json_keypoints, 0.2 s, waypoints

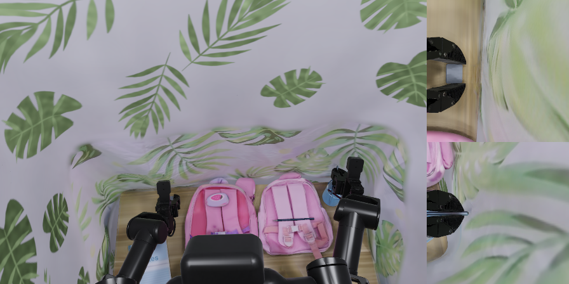R 490 -504 138, 71 -13 -69, -18 -98 0, 5. L 478 174 19, 62 1 -79, 1 -100 0, 35. Camera -46 22 1474, 47 -3 -88, -8 -100 -1
{"right": {"points": [404.8, -488.9, 221.3, 492.3, -492.3, 138.3, 487.9, -516.5, 138.4]}, "left": {"points": [404.6, 173.1, 114.0, 478.8, 146.7, 19.3, 478.1, 201.6, 19.4]}}

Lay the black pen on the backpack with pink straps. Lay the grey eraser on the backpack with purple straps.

{"right": {"points": [406.4, -489.4, 244.2, 493.5, -495.2, 161.2, 489.9, -514.9, 161.3]}, "left": {"points": [400.5, 172.6, 126.6, 474.5, 151.5, 31.8, 474.0, 195.6, 31.9]}}
